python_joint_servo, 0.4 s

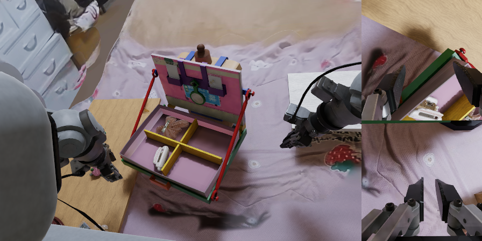R joints -108 -37 45 95 74 -6 -41, 480 -249 186, 17 48 -86, 94 -35 0, 17. L joints 98 56 -51 -132 65 -40 21, 368 229 192, 28 10 -95, 80 52 29, 57. Camera 1 -193 860, 61 29 -74, 19 -96 -22
right.servo_j([-1.882, -0.638, 0.789, 1.662, 1.295, -0.097, -0.713])
right.gripper.move(0.017)
left.servo_j([1.715, 0.986, -0.893, -2.296, 1.126, -0.691, 0.373])
left.gripper.move(0.057)

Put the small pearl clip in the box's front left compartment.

right.gripper.move(0.018)
left.servo_j([1.638, 0.978, -0.693, -2.374, 1.477, -0.619, 0.120])
